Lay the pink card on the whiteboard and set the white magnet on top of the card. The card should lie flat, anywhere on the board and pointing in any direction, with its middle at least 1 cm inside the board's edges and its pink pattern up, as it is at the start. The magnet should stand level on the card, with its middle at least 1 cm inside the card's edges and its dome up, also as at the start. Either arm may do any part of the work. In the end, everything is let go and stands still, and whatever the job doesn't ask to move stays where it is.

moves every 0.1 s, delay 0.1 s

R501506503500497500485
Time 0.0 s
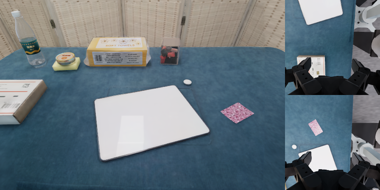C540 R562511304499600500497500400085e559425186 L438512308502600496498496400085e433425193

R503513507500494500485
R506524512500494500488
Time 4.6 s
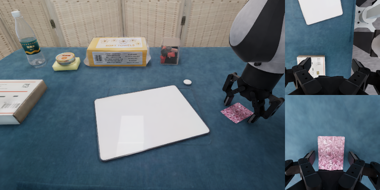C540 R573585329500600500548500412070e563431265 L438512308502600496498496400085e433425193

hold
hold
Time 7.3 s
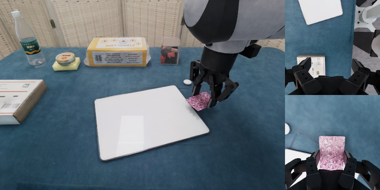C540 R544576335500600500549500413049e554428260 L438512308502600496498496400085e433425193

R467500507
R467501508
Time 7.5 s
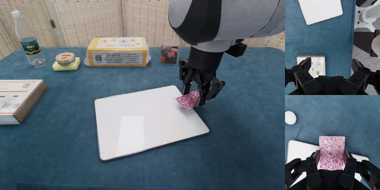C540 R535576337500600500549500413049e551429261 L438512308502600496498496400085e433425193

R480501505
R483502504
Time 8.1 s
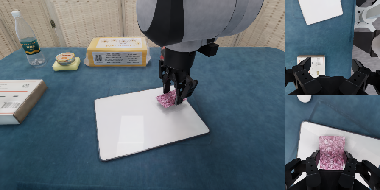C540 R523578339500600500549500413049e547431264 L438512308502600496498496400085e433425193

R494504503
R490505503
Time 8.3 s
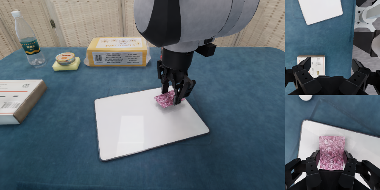C540 R521579339500600500549500413049e546432265 L438512308502600496498496400085e433425193

R491504502
R496501502
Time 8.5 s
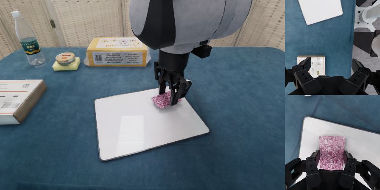C540 R520580339500600500549500413049e545433265 L438512308502600496498496400085e433425193

R497503502
R496505501
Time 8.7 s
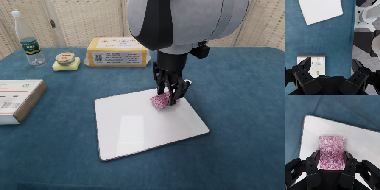C540 R519580340500600500549500413049e544433266 L438512308502600496498496400085e433425193

R496506501
R498504501
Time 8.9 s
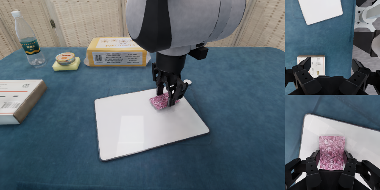C540 R518581340500600500549500413049e544434267 L438512308502600496498496400085e433425193

R500502502
R500502501
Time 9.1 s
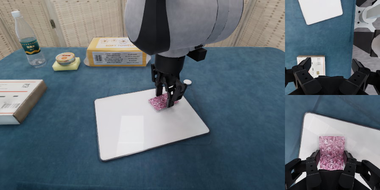C540 R518582340500600500549500413049e544434267 L438512308502600496498496400085e433425193

hold
hold
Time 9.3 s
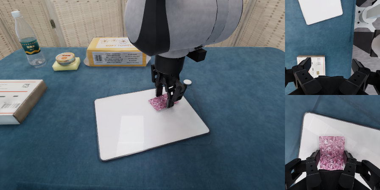C540 R518582340500600500549500413049e544434267 L438512308502600496498496400085e433425193

hold
hold
hold
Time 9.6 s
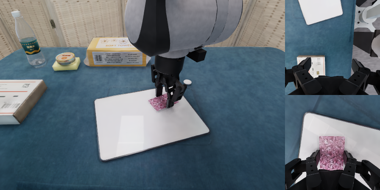C540 R518582340500600500549500413049e544434267 L438512308502600496498496400085e433425193

hold
R500499500500500500521
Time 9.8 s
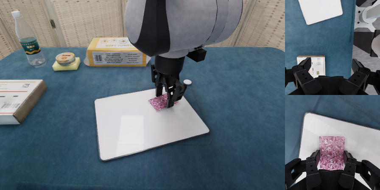C540 R518582340500600500549500413049e544434267 L438512308502600496498496400085e433425193

R500499500500500500521
R503493503500500500521
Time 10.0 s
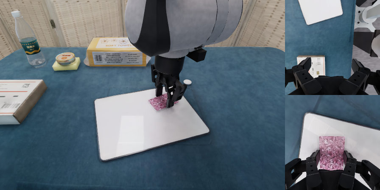C540 R518582340500600500549500413057e544434267 L438512308502600496498496400085e433425193

R506488506499500500512
R515485514
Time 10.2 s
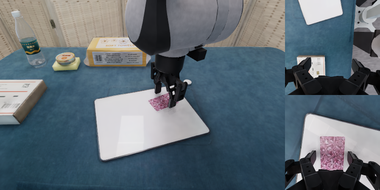C540 R518581341500600500549500413068e544434267 L438512308502600496498496400085e433425193

R522488521
R526494525500500500490
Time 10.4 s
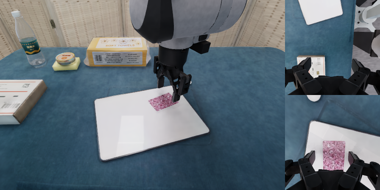C540 R522578344500600500549500413070e546433267 L438512308502600496498496400085e433425193

R524498524500500500490
R522501524500500500493
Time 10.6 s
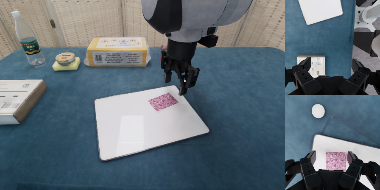C540 R527576349501600500549500413063e548434268 L438512308502600496498496400085e433425193

R523501524
R515501515
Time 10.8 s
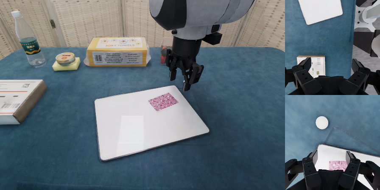C540 R534577356501600501548500413060e549436271 L438512308502600496498496400085e433425193

R511501512
R509502512
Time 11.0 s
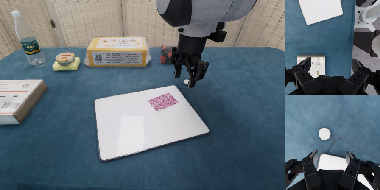C540 R536577358501600500549500413060e550436272 L438512308502600496498496400085e433425193

R514502515
R511502511
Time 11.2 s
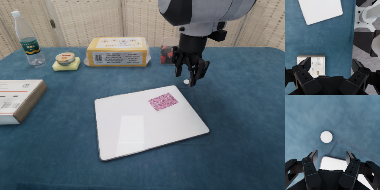C540 R538577360501600500549500413060e551437273 L438512308502600496498496400085e433425193

R505502507
R503502506
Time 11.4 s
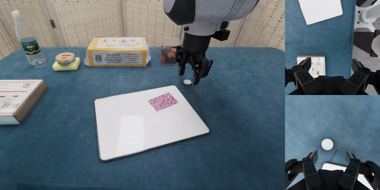C540 R540577362501600500549500413060e552438275 L438512308502600496498496400085e433425193

R506503506
R507502506
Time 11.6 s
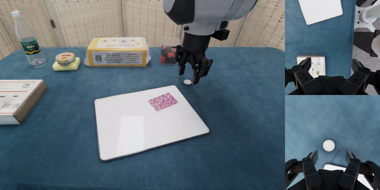C540 R541578363501600500549500413060e552439275 L438512308502600496498496400085e433425193

R504501505
R503503504
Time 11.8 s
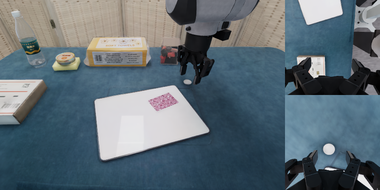C540 R542578365501600500549500413060e552440276 L438512308502600496498496400085e433425193

R503506503
R503506503
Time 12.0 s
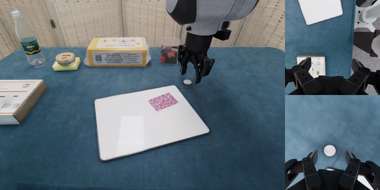C540 R543579365501600500549500413060e552440277 L438512308502600496498496400085e433425193

R501502503
hold
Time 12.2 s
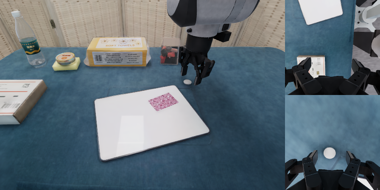C540 R544580366501600500549500413060e552441278 L438512308502600496498496400085e433425193

hold
hold
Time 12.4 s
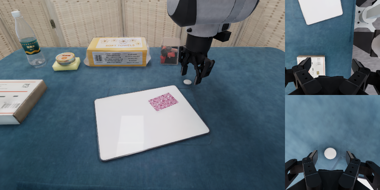C540 R544580366501600500549500413060e552441278 L438512308502600496498496400085e433425193

hold
R498503500
R498506501
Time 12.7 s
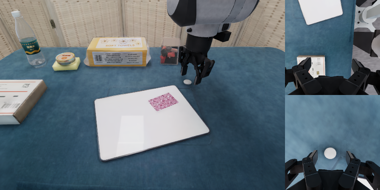C540 R543580366501600500549500413060e552441278 L438512308502600496498496400085e433425193

R498508502
R499507503
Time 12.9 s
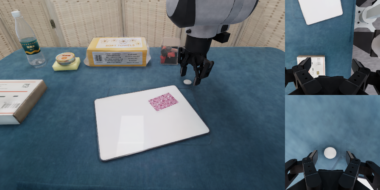C540 R543581366501600500549499413060e552442279 L438512308502600496498496400085e433425193

R499505502
R500503501500500500460
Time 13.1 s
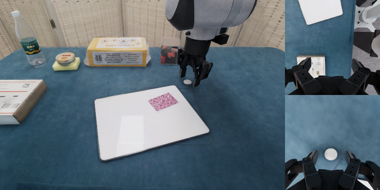C540 R543582366501600500549499413060e552443279 L438512308502600496498496400085e433425193

R500502501500500500460
R500501501500500500460
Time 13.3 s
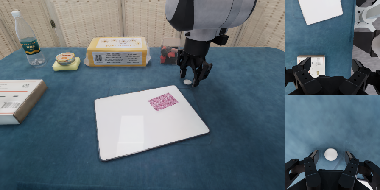C540 R543583366501600500549499413051e552443279 L438512308502600496498496400085e433425193

R500500501500500500460
R500500500500500500468
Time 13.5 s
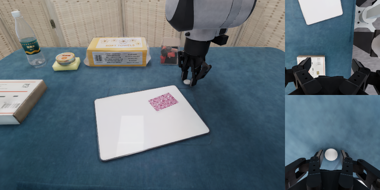C540 R543583366501600500549499413032e552443279 L438512308502600496498496400085e433425193

R500501500500500500477
R500501500500500500479
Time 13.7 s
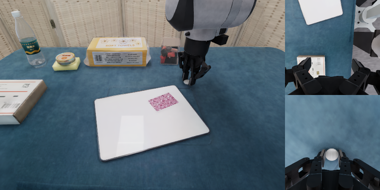C540 R543582367501600500549499413026e552443279 L438512308502600496498496400085e433425193

R500501500500500500479
R497494497500500500479
R494488494
R485484484
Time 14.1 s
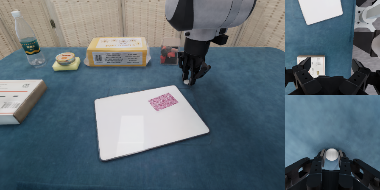C540 R542581366500600500549500413026e552442278 L438512308502600496498496400085e433425193

R479484476
R475491471
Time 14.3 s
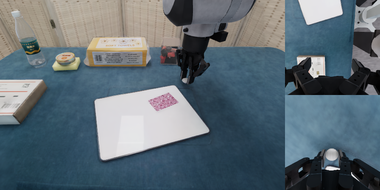C540 R539579363500600499549499413026e551440276 L438512308502600496498496400085e433425193

R476495473
R478498474
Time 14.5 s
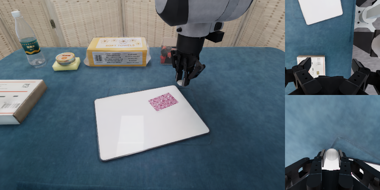C540 R532577356500600499549499413026e549436272 L438512308502600496498496400085e433425193

R477498474
R486498484
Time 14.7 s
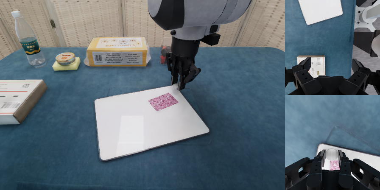C540 R529577352500600499549499413026e548435270 L438512308502600496498496400085e433425193

R488499486
R490500487
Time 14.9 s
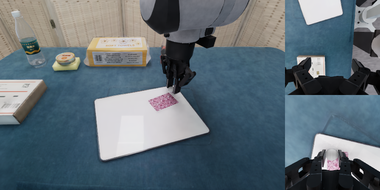C540 R525577349500600499549499413026e547434268 L438512308502600496498496400085e433425193

R485500483
R490499489
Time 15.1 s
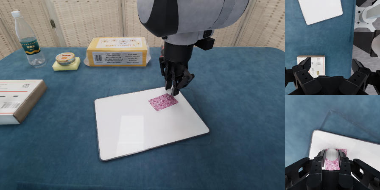C540 R522578345500600499549499413026e546433267 L438512308502600496498496400085e433425193

R495500493
R496501494
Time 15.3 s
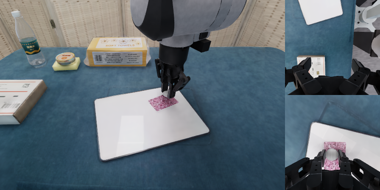C540 R521578344501600499549499413026e546433266 L438512308502600496498496400085e433425193

R493502492
R493501493
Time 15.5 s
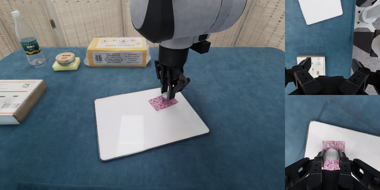C540 R520578342501600499549499413026e545433266 L438512308502600496498496400085e433425193

R498500496
R498500496
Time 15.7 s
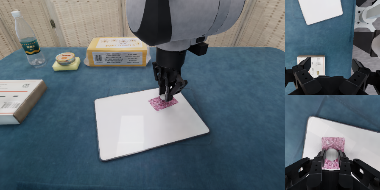C540 R519579341501600499549499413026e545433266 L438512308502600496498496400085e433425193

R497502496
R496502495
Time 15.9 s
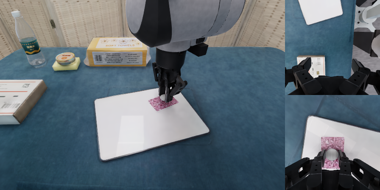C540 R518579340501600499549499413026e545433266 L438512308502600496498496400085e433425193

R498503497
R500503499
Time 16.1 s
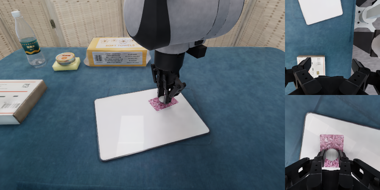C540 R517580340501600499549499413026e544433266 L438512308502600496498496400085e433425193

hold
hold
